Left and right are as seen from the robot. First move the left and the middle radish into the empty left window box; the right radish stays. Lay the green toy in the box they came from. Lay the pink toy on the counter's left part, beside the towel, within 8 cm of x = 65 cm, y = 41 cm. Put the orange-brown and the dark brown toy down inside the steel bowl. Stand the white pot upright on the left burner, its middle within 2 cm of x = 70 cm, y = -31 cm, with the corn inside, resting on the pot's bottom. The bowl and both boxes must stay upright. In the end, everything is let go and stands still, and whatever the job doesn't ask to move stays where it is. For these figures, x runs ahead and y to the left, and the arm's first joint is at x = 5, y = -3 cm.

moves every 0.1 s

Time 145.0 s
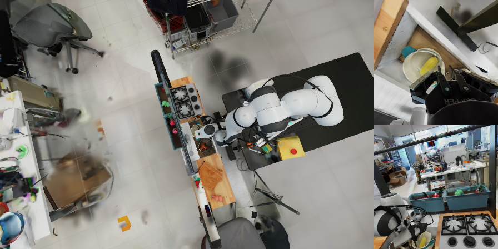C581 R537824275501600500585499448031e592662289

R498502501
hold
hold
hold
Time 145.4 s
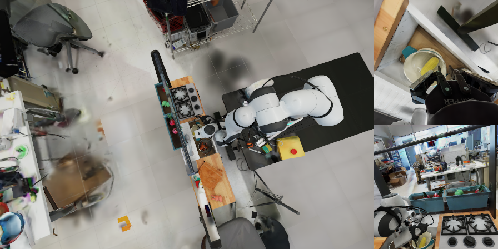C581 R537825276500600500585500448031e592663289

hold
hold
hold
R501499500500500500470
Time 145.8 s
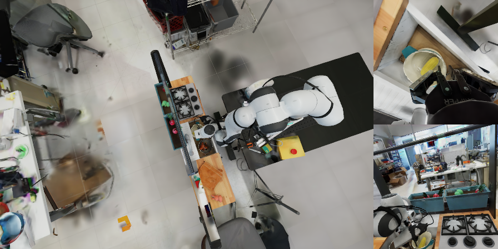C581 R537825276500600500585500447029e592663289

R501499500500500500470
R501499500500500500472
R501499500500500500483
R501499500500500500492
